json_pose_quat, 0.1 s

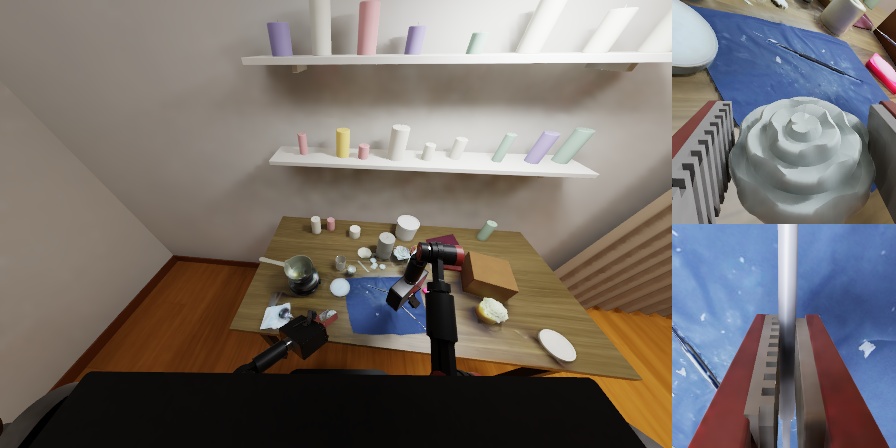R 407 -224 101, -2 -2 -100, -63 77 0, 4. L 363 29 98, 62 -72 -32, -47 -67 57, 39. Base. Camera 106 -2 784, 73 2 -69, 1 -100 -1
{"right": {"position": [0.407, -0.224, 0.101], "rotation": [0.012, 0.337, -0.941, 0.006], "gripper": 0.004}, "left": {"position": [0.363, 0.029, 0.098], "rotation": [0.398, 0.808, -0.084, 0.426], "gripper": 0.039}, "base": [0.000, 0.000, 0.000]}

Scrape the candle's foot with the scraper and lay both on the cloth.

{"right": {"position": [0.408, -0.223, 0.105], "rotation": [0.016, 0.351, -0.936, 0.009], "gripper": 0.000}, "left": {"position": [0.369, 0.023, 0.100], "rotation": [0.437, 0.807, -0.033, 0.395], "gripper": 0.000}}
